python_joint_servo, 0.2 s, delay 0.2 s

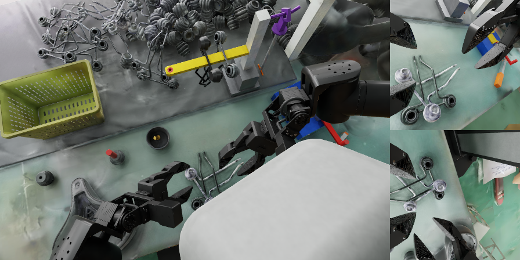R joints -63 -65 93 -119 2 -24 49, 220 -65 166, -30 61 -74, 47 76 44, 58. L joints 25 51 -20 -138 -24 11 -45, 240 49 133, 20 -72 -67, -89 16 -43, 56. Camera 152 58 894, 27 -9 -96, -30 -95 0
right.servo_j([-1.101, -1.127, 1.624, -2.072, 0.044, -0.420, 0.857])
right.gripper.move(0.058)
left.servo_j([0.441, 0.893, -0.349, -2.413, -0.414, 0.199, -0.784])
left.gripper.move(0.056)

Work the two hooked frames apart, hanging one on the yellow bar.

right.servo_j([-1.136, -0.920, 1.660, -2.030, 0.031, -0.302, 1.045])
left.servo_j([0.528, 0.908, -0.303, -2.363, -0.291, 0.221, -0.812])
left.gripper.move(0.058)
